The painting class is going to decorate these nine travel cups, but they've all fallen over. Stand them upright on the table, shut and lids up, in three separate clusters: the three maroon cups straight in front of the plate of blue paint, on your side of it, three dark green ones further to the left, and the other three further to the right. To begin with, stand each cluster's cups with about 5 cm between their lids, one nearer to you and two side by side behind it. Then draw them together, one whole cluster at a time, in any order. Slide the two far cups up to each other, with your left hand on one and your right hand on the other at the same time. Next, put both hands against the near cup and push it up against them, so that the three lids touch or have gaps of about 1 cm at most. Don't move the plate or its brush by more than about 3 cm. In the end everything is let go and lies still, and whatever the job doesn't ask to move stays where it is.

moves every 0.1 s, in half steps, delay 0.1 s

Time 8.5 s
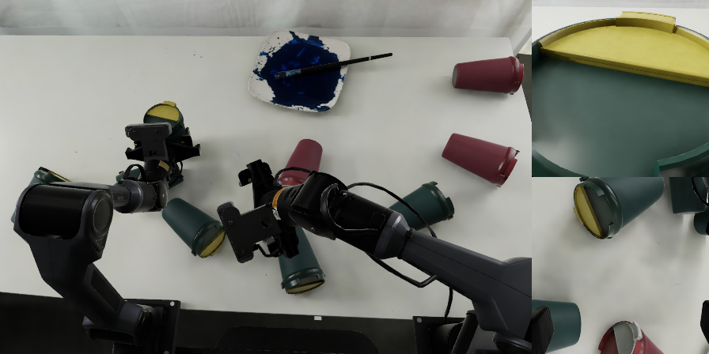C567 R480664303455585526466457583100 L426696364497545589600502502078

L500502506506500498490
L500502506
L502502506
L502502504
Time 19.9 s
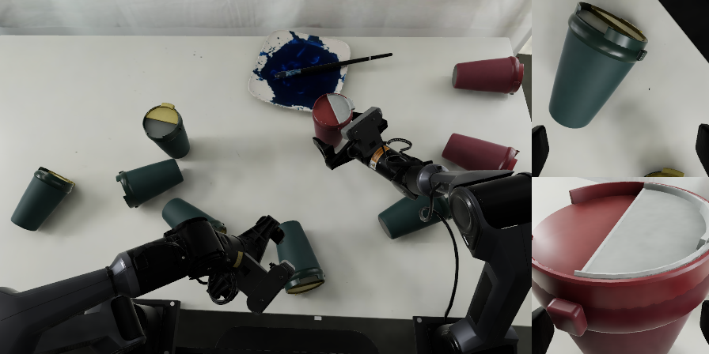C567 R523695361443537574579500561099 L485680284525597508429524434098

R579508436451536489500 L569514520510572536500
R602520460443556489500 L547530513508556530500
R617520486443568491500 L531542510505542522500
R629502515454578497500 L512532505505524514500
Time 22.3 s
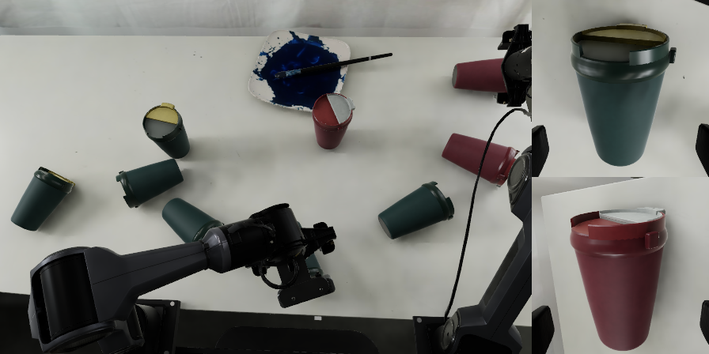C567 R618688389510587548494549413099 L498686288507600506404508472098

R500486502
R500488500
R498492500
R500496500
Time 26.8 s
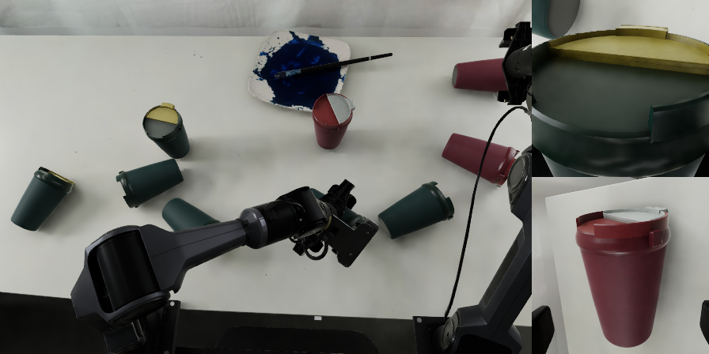C567 R618687389510587549493549413099 L520693308530593522442536427078

L625448615506438432490
L631452615504444430490
L634454613502450426490
L636452611500458422490
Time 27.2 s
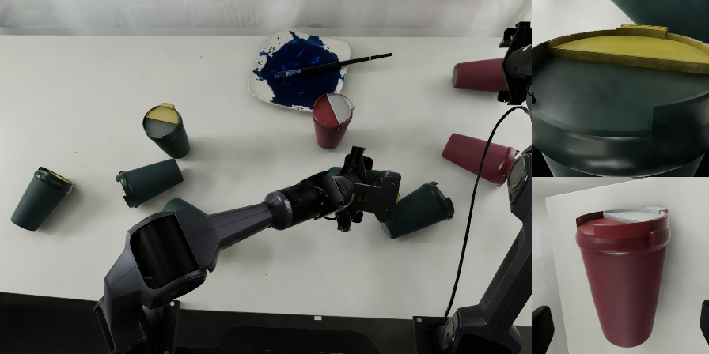C567 R618687389510587549493549413099 L538692326547580537485549414078

L636450607497464418490
L634442601493470412490
L630436597489474408490
L615436584485482409490
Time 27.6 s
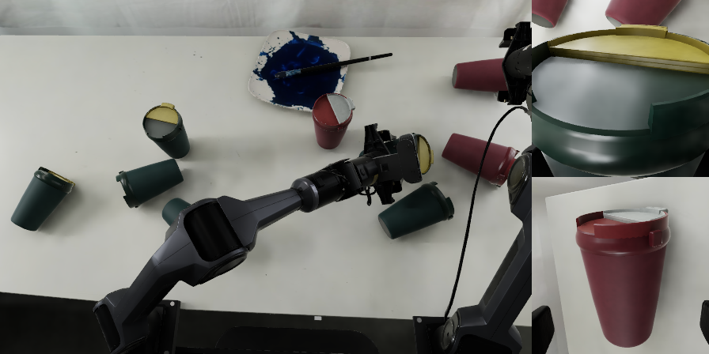C567 R618687389510587549493549413099 L557694343564561547523543413078

L602436572483488411490
L581446554481496417490
L568452540482502425490
L549470525487506441490
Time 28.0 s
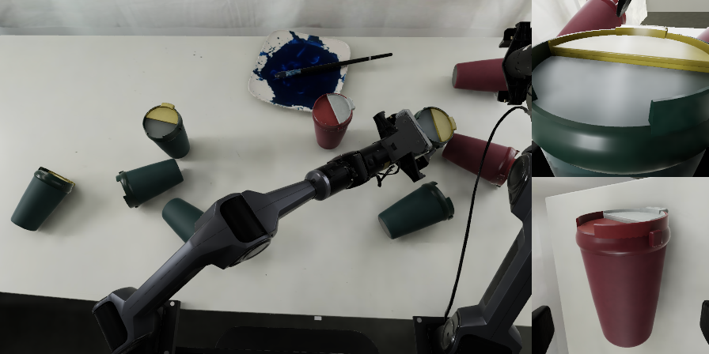C567 R618687389510587549493549413099 L572694355579536550546518413078

L537486516489506453490
L524494505496506468490
L516500499497504480490
L510500495499502490490
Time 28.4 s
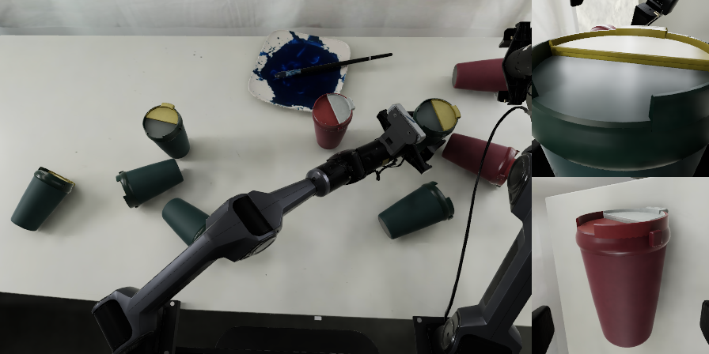C567 R618687389510587549493549413099 L577694359586519547547503412078

L508498496
L508498494
L508498494
L508498494
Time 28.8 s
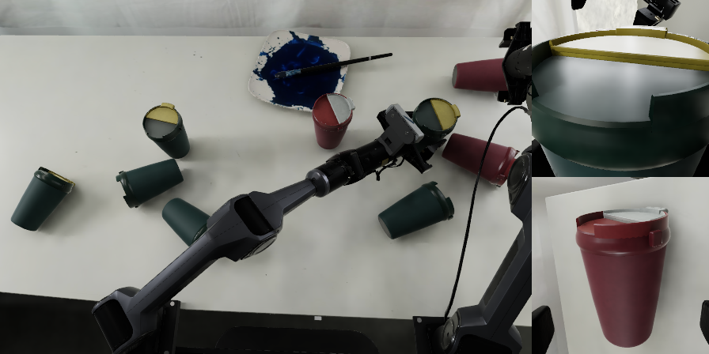C567 R618687389510587549493549413099 L577695359587517546547500412078

L508498494
L504498496
hold
hold
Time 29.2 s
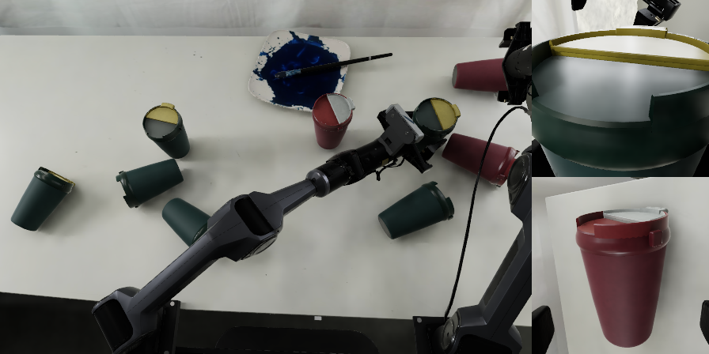C567 R618687389510587549493549413099 L577695359587516547547500412078

R501518514500498500494 L502498498500500500522
R500540528500498500494 L500498498500500500522
R502556538 L500498498500500500516
R504570540 L500492498
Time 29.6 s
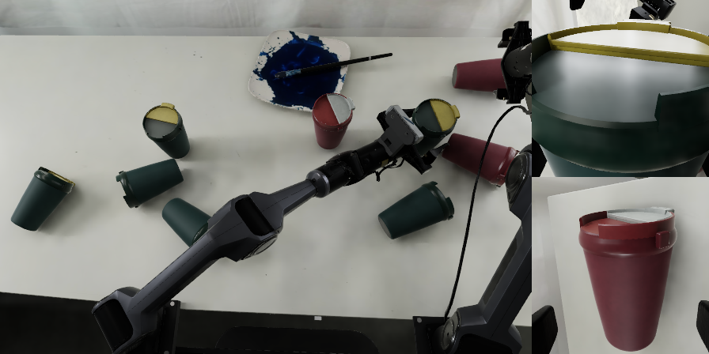C567 R618689391510587549494550413094 L577696359587517547547500412098

R506568536 L496490496
R506562534 L492488494
R506550528 L483480489
R505542522 L475468483
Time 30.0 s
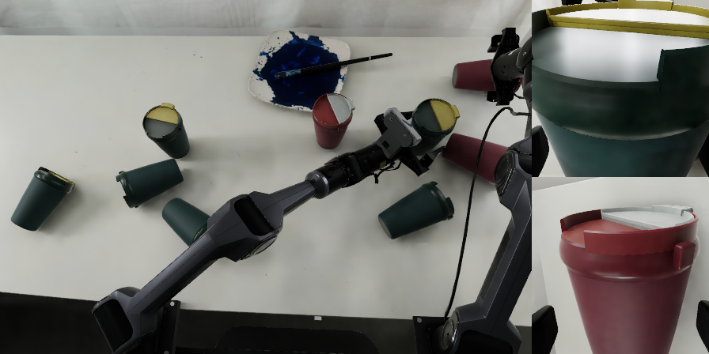C567 R619699397510587549495550413094 L576698358586520547548500412098

R503534514 L462456468504502498500
R502528508 L452450457504502502500
R500520504 L438446435505502518500
R500516500 L427446418508502530500
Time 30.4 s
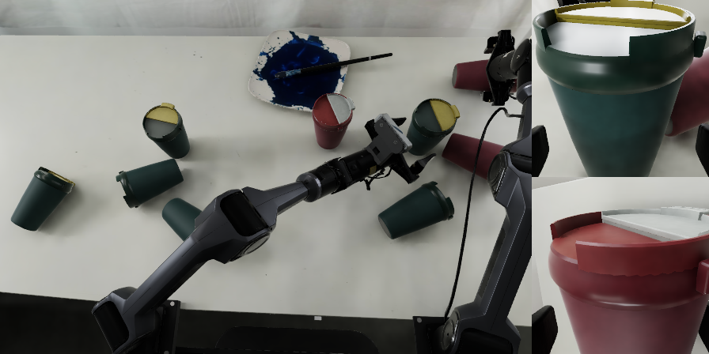C567 R619703400510586550495550414094 L568696353585524546547502412098

R500512498 L411454407506504544500
R500512498 L395466404505504556500
R500512498 L375482415501504560500
R500512496 L364492425499502562500
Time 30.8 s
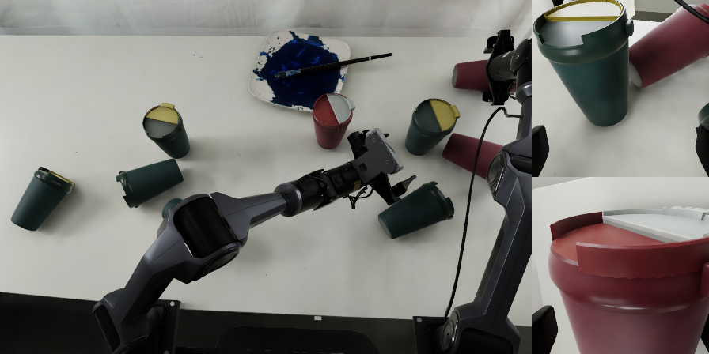C567 R619703400510586550495551414094 L553690337578544545542516411098

R500512496498500502492 L353500444495500558500
R500508498498500502492 L345504456493500556500
R500506498498500502470 L340506469489496553500
R500504498498500500473 L337504479487494549500
